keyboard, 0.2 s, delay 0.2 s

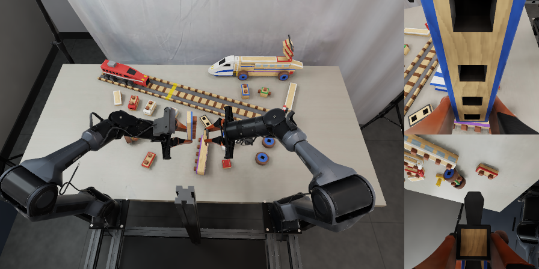R 12 684 394, -82 55 15, -3 23 -97, 31. L -58 684 393, 83 54 13, 1 23 -97, 31. Camera 903, -1 86 50, 100 2 0

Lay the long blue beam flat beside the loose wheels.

R> a5 f5 w2 i1 q4 l4 x13 L> a15 r17 w17 i3 q4 l1 x13
